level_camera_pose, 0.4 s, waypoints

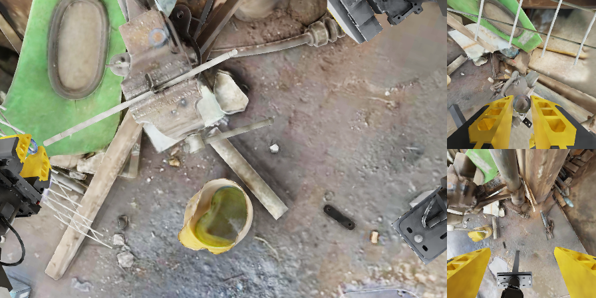R 58 586 257, -28 88 37, 79 -1 62, 94. L -433 685 88, 11 56 82, -24 -79 57, 23. Camera 1275, -21 97 11, 98 21 0
R514647314472588537579499562094 L392671272511556582476421557023

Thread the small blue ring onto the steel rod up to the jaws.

L394670270511555583477420556018
